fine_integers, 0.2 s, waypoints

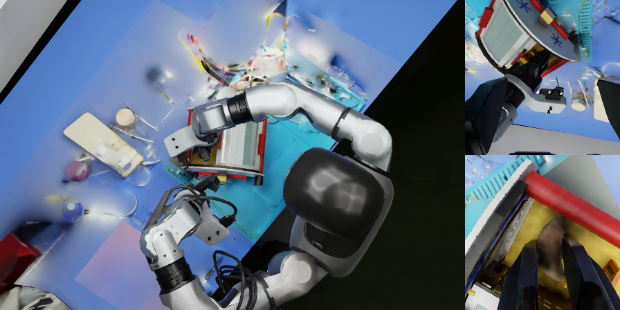R 308 14 65, -3 28 -96, 81 -55 -18, 17. L 244 102 225, 12 -39 -91, 37 87 -32, 73. Camera 130 154 1206, 10 -15 -98, -84 -55 0
30810,1417,6461,-25550,-13164,-1514,1680,24363,10175,22547,5169,28474,-5512,7269

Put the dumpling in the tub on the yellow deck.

30634,1355,6177,-25592,-13154,-1394,0,24375,10174,22546,5171,28469,-5495,7330
